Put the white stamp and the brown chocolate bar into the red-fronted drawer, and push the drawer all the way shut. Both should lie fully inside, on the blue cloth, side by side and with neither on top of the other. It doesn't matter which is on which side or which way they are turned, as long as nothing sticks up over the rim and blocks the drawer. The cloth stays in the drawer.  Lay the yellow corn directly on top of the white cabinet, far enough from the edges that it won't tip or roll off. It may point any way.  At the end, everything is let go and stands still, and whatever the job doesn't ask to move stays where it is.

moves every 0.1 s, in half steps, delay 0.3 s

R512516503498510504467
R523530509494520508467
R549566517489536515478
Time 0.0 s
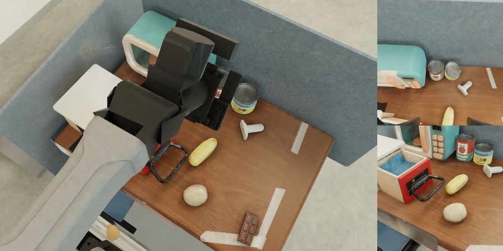C563 R502630329537565566587501451073

R572600526485550521500
R592628531481564525508
R604636530481572525500
R600622530483576525500
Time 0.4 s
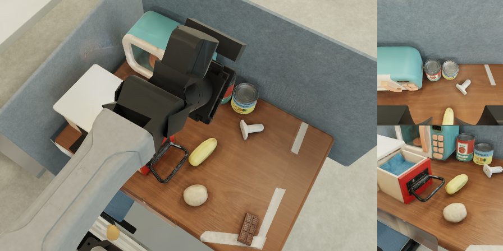C563 R505634331540568561583502444037

R596606531487578523500
R579584524487576521500
R563576512485574521500
R540566496483562521500
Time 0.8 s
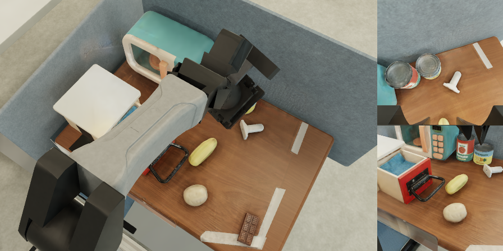C563 R518655337546581537559503420040

R523560485481554521500
R505548474483536517500
R496534472487522513500
R490528470488512509500
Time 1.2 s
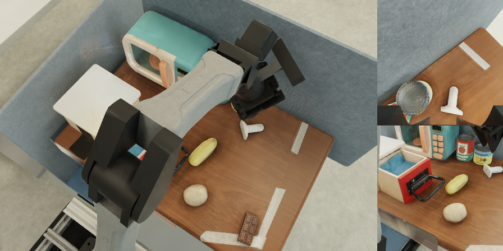C563 R530664344549585519530504405040

R493524474488508509500
R493524478490506507500
R495522478490506507500
R495522482490504505500
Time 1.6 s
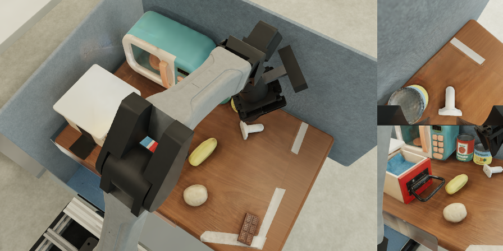C563 R530666343547587512520503402040

R495520486492502504500
R496516492494500504500
R498508496
hold
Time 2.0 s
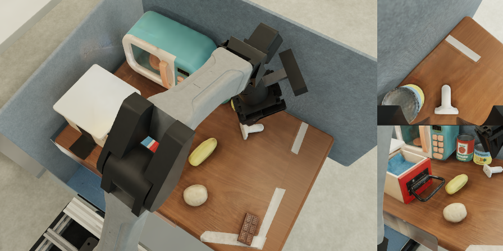C563 R530667341546588509518500402040

hold
hold
R500498504
R500498504
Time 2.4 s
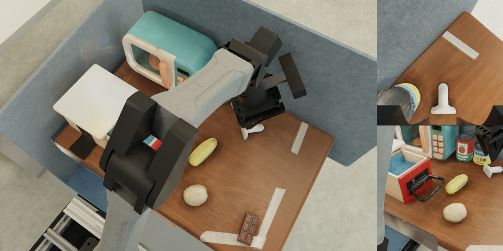C563 R530669340545589507518498402040

hold
hold
R500498504
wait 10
R512510501
R526518503
R536538504
R542552502
R532554502
R520548505
R508540504
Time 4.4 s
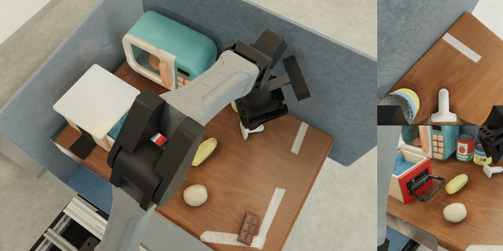C563 R533673341544590506517498401040

R502540500
R500532496
R500524494
R498516494
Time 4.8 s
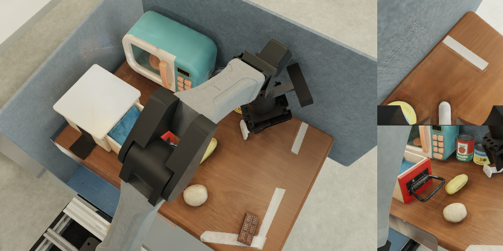C563 R536679341545589507516499401040

R498512494
R498510492
R498506494
hold
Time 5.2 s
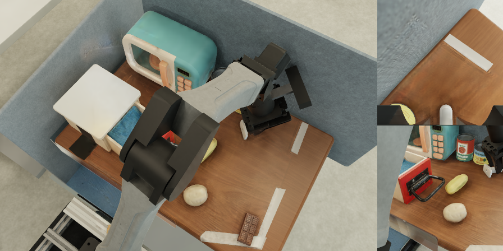C563 R536681342545589507517500401040

hold
hold
R500500498500502500460
R500500498500502500460
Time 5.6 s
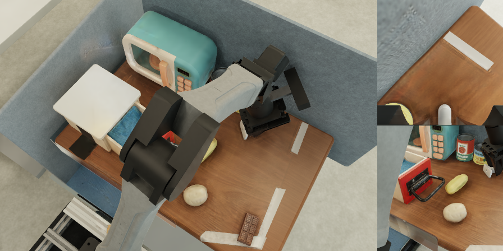C563 R536682341544589507518499402040

R500498496500502500473
R500498494498502500484
R500498494498502500484
R500498494498502500484
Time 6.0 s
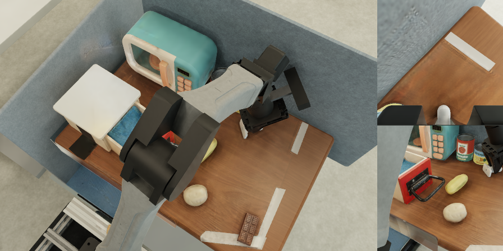C563 R536682342545589508518500402017

R500480494
R500460496
R492416494498500500490
R488372497500496498490
R456340498506484496490
R420322495510472493490
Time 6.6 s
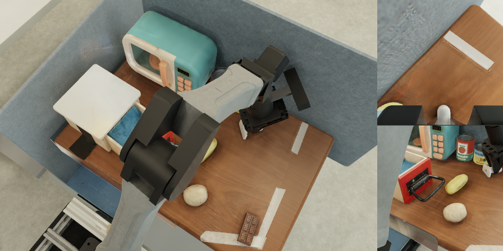C563 R535682340543590506518498402017

R369354481508456496490
R333400479506444500490
R312458473500436504490
R316488474500432506490
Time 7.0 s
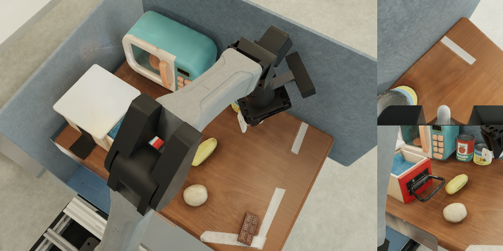C563 R530663338544589509523499403017

R327490480504434504490
R335480487512436501490
R352472498516444499490
R366474502518450499490
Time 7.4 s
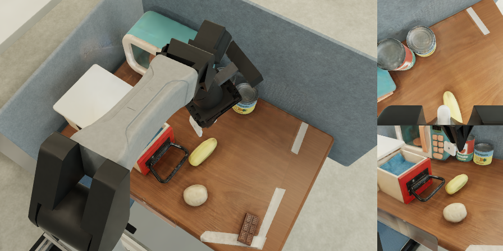C563 R500657331537591520552498414017

R390484504514466499490
R406492501512480499490
R430494504510492499490
R450492505512500499490
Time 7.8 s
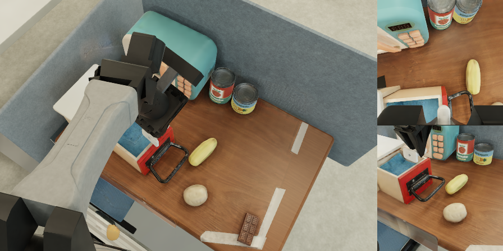C563 R476656326528591531575500434017

R476486509512506499490
R491482511512506497490
R499480512512506497490
R499480512512504497490
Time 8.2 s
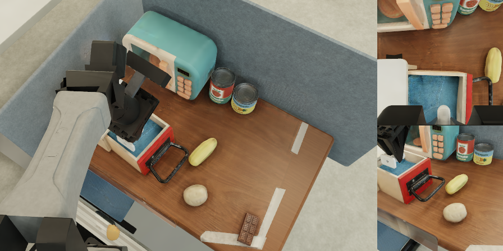C563 R464658325524591533581500441017

R499480512512502497490
R499480512510502497490
R499484510510500499490
R499490510506500500490
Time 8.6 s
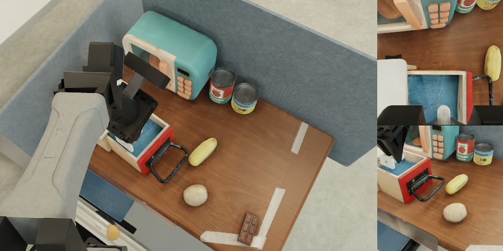C563 R464658325525591533579501439017

R498492508
R498496506
R500496504
R500496504
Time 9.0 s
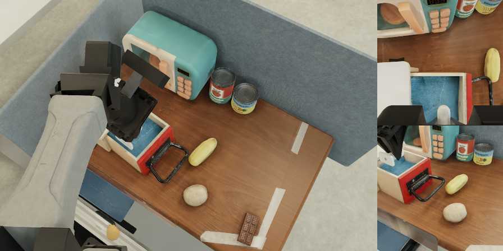C563 R464656325526589536579502438017

R500496504
R500496504
R500496504
hold
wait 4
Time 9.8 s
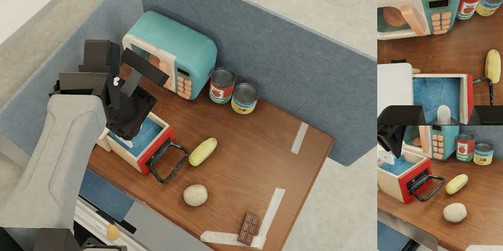C563 R464656326526589537579503438017

R502524500
R506546504500502500490
R510566501
R510582493
R512574493
R512560497
R508538502
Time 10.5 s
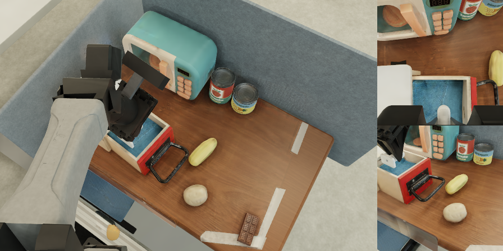C563 R464660327526588539578504438017

R506526500
R502520496
R501520490
R501522486492498500490
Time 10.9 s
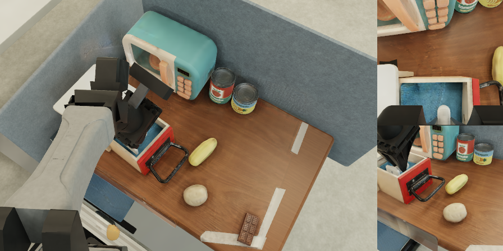C563 R466666327527588539578504437017

R501522484492498500490
R501520486492498502490
R499514490
R498506496
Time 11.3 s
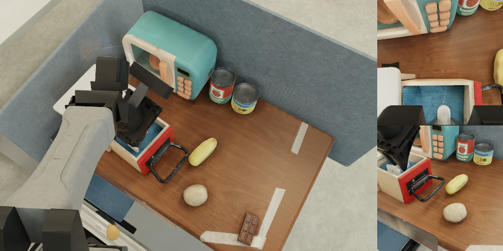C563 R466667328527588540578504437017

hold
hold
hold
hold
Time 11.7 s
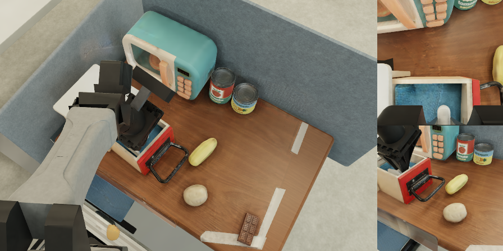C563 R466669326527589537578503437017

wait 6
R500498500500500500514
R500498500500500500511
R500498500500500500511
hold
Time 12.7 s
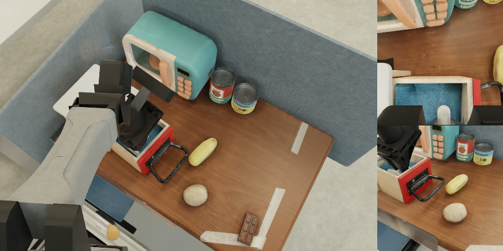C563 R466669326526589537578503438017

R500480500
R500460500
R515424487
R529390478
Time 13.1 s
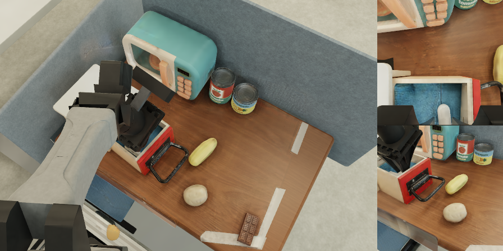C563 R466669326526589537578503438027

R571406440504496498500
R601438400500492498500
R617478367492486498500
R614504359484476501500
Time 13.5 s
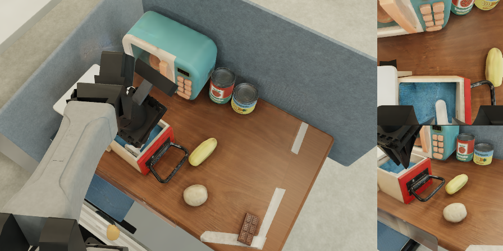C563 R469660325526589538578504437027

R605516368484466503500
R601518378488458505500
R600524384492454502500
R598534390492450502500
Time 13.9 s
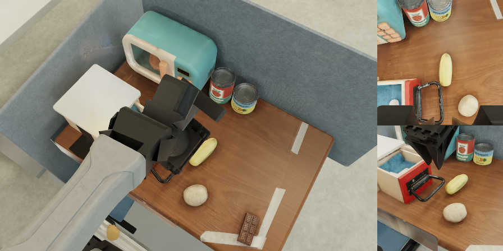C563 R491654307528589536575503433027

R589540409494450502500
R584538421496452500500
R577524442500456496500
R576514454500460492500
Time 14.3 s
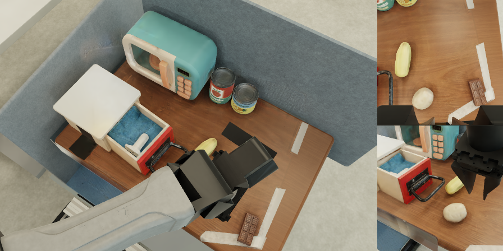C563 R508659285521592533580504441027

R562506468500466492500
R549504475500472492500
R531496488502482494500
R520492495502488494500
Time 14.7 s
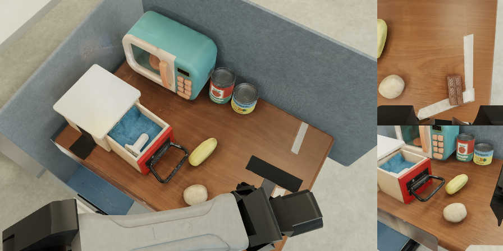C563 R519666274512593534589506454027

R514488501502492496500
R512488501502496496500
R512488501
R510490501
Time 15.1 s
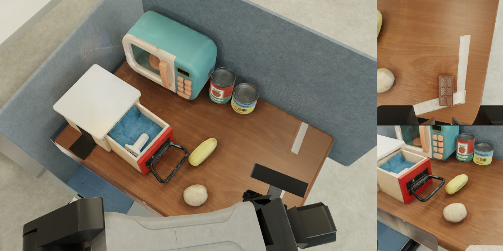C563 R523668271510593535592504462027

R508492500
R504496500
hold
hold
